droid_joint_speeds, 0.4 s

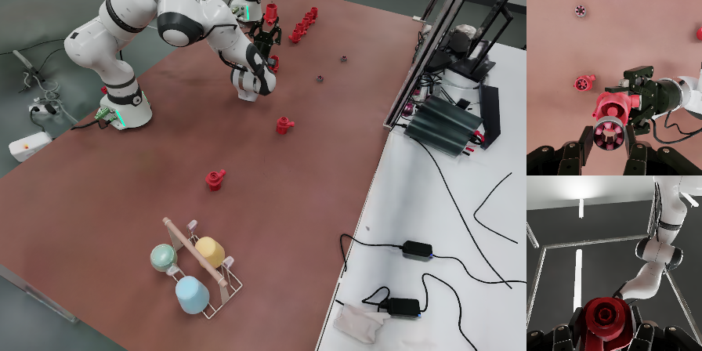R joints 3 52 33 -119 109 75 7, 360 10 308, -8 74 67, -99 -12 1, 56. L joints -47 12 -11 -87 2 99 -64, 355 10 405, 0 0 -100, 13 -99 0, 35. Camera 853 -1126 859, -22 56 -80, 89 44 6

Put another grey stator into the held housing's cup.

[0.00, 0.00, 0.00, 0.00, 0.00, 0.00, 0.00, 0.80, 0.03, 0.00, -0.03, -0.01, 0.00, 0.01, 0.00, 1.00]
